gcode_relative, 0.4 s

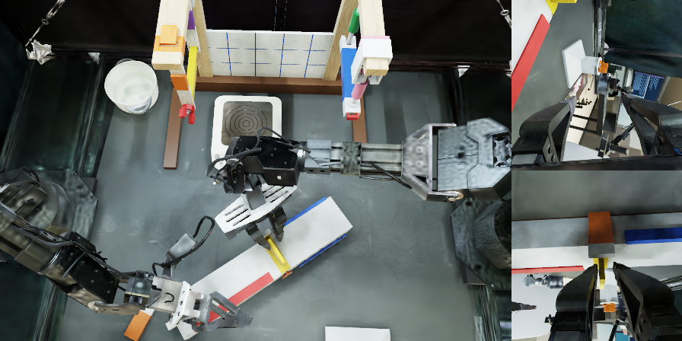R -38 -2 78, -41 -27 -87, 57 -82 -1, 19. L -183 49 143, -11 -95 -29, 4 -30 95, 60. Camera -183 23 836, 36 2 -93, 5 -100 0

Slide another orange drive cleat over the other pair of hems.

T1 G91 G1 X-0.1 Y-0.2 Z0.4 A0.0 B0.0 C0.0 S19.3
T2 G91 G1 X0.0 Y0.0 Z0.0 A0.0 B0.0 C0.0 S60.4
